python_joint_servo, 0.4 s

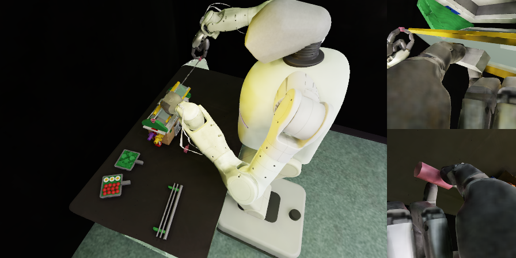R joints 105 -64 -21 72 -94 34 14, 498 -407 194, -23 17 -96, -96 12 26, 14, tips -29 -86 195, -26 -104 195, -15 -76 100, 4 -80 92, 22 -87 79. L joints 23 -27 63 110 -127 19 -14, 483 24 216, 27 -68 -68, 95 6 31, 12, tips -30 94 190, -30 113 190, -12 79 98, 5 80 91, 24 86 80. Camera 148 690 863, 22 -61 -76, -94 -34 0
right.servo_j([1.831, -1.113, -0.366, 1.250, -1.636, 0.601, 0.241])
right.gripper.move(0.014)
right.move_thumb(-0.029, -0.086, 0.195)
right.move_index(-0.026, -0.104, 0.195)
right.move_middle(-0.015, -0.076, 0.100)
right.move_ring(0.004, -0.080, 0.092)
right.move_little(0.022, -0.087, 0.079)
left.servo_j([0.396, -0.475, 1.098, 1.925, -2.218, 0.333, -0.246])
left.gripper.move(0.012)
left.move_thumb(-0.030, 0.094, 0.190)
left.move_index(-0.030, 0.113, 0.190)
left.move_middle(-0.012, 0.079, 0.098)
left.move_ring(0.005, 0.080, 0.091)
left.move_little(0.024, 0.086, 0.080)

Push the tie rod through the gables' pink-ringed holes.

right.gripper.move(0.000)
right.move_index(-0.026, -0.104, 0.196)
left.servo_j([0.380, -0.472, 1.094, 1.915, -2.230, 0.304, -0.240])
left.gripper.move(0.000)
left.move_thumb(-0.030, 0.093, 0.190)
